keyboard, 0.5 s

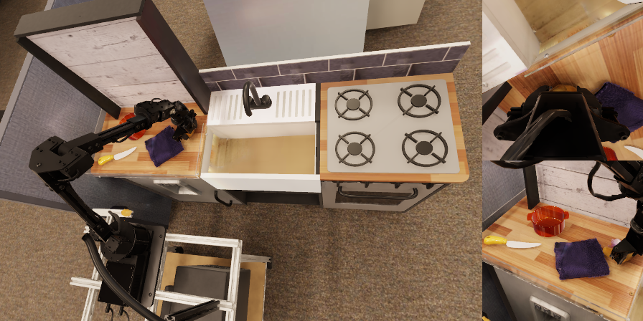R -361 680 370, -13 98 11, -56 2 -83, 34. Camera 700, -26 90 34, 96 28 0

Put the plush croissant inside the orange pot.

> d2 r35 w4 i1 l1 x34
